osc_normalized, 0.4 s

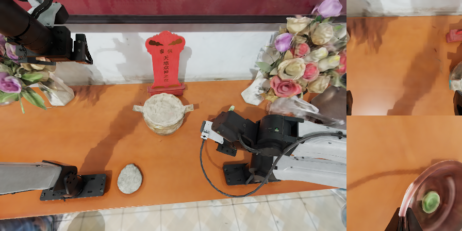R 129 -204 68, 46 11 -88, 84 -37 40, 5. L 274 247 317, 47 -2 -88, -2 -100 1, 98. Camera -80 -1 566, 54 -6 -84, -7 -100 3

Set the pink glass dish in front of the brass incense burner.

[-0.289, 0.375, 0.009, 0.010, -0.009, 0.679, 1.00, 0.000, 0.000, 0.000, 0.000, 0.000, 0.000, -1.00]
